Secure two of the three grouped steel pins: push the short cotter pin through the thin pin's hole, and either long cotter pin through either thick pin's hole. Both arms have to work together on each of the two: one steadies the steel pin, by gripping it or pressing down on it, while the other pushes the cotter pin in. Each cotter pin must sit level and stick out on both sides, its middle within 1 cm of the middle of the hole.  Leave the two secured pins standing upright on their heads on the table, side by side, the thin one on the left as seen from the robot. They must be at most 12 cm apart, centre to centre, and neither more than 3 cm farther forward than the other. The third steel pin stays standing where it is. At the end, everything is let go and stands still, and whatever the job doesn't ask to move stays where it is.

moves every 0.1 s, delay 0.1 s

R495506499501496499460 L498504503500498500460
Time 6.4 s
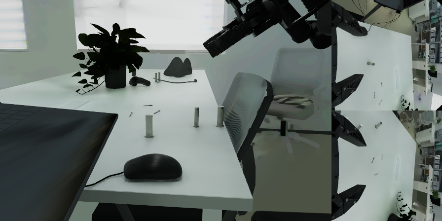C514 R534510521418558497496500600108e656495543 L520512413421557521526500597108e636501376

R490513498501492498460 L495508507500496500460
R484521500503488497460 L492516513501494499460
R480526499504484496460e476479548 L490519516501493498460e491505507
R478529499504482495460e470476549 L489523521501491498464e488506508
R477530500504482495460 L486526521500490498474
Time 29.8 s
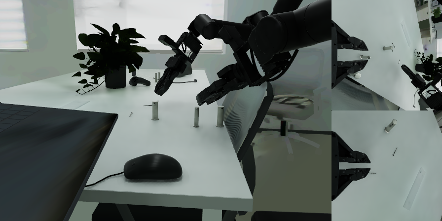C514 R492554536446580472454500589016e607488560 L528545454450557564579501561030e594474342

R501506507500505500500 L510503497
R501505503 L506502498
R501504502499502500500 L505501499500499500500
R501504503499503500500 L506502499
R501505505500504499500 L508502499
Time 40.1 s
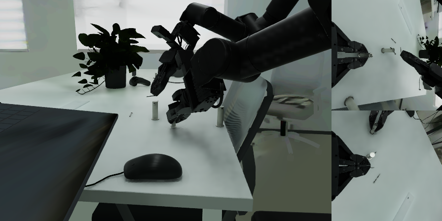C514 R490547493455581462437502578002e592490546 L504561459476557578595498530013e577482360

R508493468500489503499 L473497496500508501490
R507493470499489502499e493494503 L476498497500507501490
R504493476500491502499 L481499497500505501490
R501493482500493503499 L484499497499504501490
R500493484500495503499 L487499498500504501490
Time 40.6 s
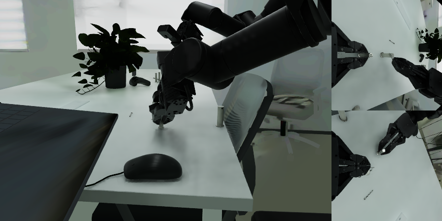C514 R496548478462581455425502566002e590489546 L495561457486558580598498518013e570482368

R499492487500496502499 L488498500500503501490e494502512
R496491491499497502499 L492499499
R495491493499498503499 L495499499
R496493494500498503499 L498502499
R497493493500497502499 L498502500
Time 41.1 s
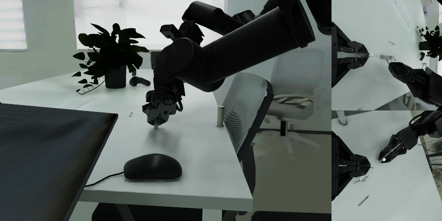C514 R498548474464581453422501563002e589488546 L492561457488558581599499515013e568483372

R496492493500497502499 L499503500
R494491494500498503499 L499504499
R496492493 L499505498
R496492493499498502499 L500506497
R495492495 L500506497
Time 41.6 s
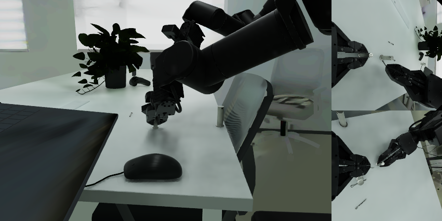C514 R500548471466581452419502559002e589488545 L492561458488556582599500515013e567483373

R493492499 L501506496
R493492500 L501506496
R493492500 L501506496
R493492500 L501506496
R494494500 L501506496
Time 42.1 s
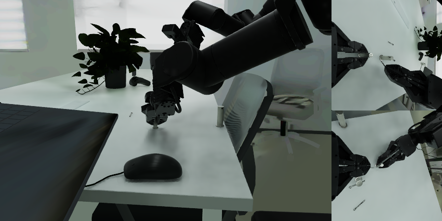C514 R499547471466580451419501559002e588488545 L492561458488556582599500515013e567484374

R497496500 L501506496
R498498500 L501506496
L501506496
L501506496
L501506496
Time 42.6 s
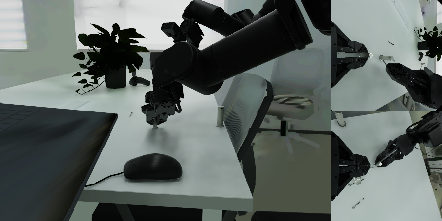C514 R498546471465580451419500559002e588488545 L492561458488556582599500515013e567484374

L501506496
L501506496
R503505497 L501506496
R505510494 L501506496
R506510493 L501506496
R506509492 L501506496
R504508492500499500499 L501506496
R505509492 L501506496
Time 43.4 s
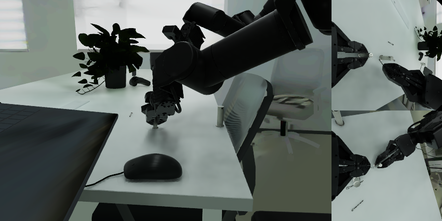C514 R499549468464580451419500559002e589489544 L492561458488556582599500515013e567484374

R504506495 L501506496
R501503495 L501506496
R499501494 L501506496
R498500494 L501506496
R497500494 L501506496
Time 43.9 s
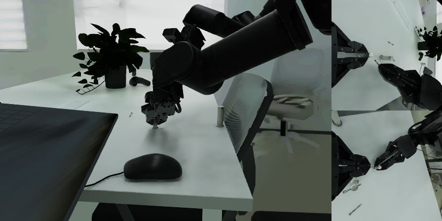C514 R499551466465580451419500558002e588489542 L492561458488556582599500515013e567484374

R497501494 L501506496
R499500495 L501506496
R500500497 L501506496
L501506496
L501506496
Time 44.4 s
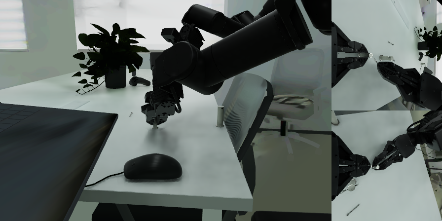C514 R498551465465580451419500558002e587489541 L492561458488556582599500515013e567484374

L501506496
L501506496
L501506496
L501506496
L501506496
L501506496
L501506496
L501506496
L501506496
R499499499 L501506496
R499499498 L501506496
R499499497 L501506496
R499499497 L501506496
R499497498 L501506496
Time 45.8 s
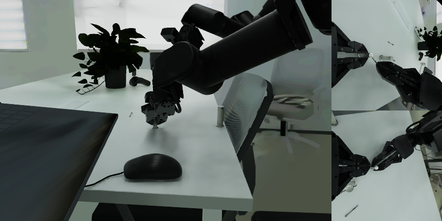C514 R498550464465580451419500558002e587489540 L492561458488556582599500515013e567484374

R499496498 L501506496
R499498499 L501506496
R499500500 L501506496
R499501499 L502506496
L502506496
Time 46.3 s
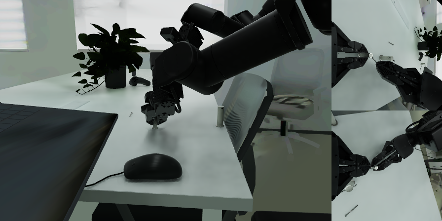C514 R497550464465580451419500559002e586489540 L491561458488556582599500515013e567484374

R500500498 L502506496
R501501497 L502506496
R502500498 L502506496
R502499498 L502506496
R501497498 L502506496
R500495498 L502506496
